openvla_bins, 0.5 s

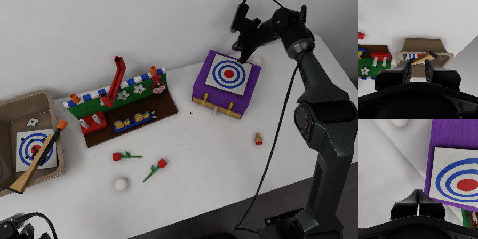R 190 -242 767, -33 -2 94, -36 92 -11, 0. L -342 248 500, -30 -20 93, -89 41 -20, 22. Camera 767, 0 -39 -92

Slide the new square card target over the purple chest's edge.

128 128 128 128 128 128 0 128 128 128 128 128 128 57
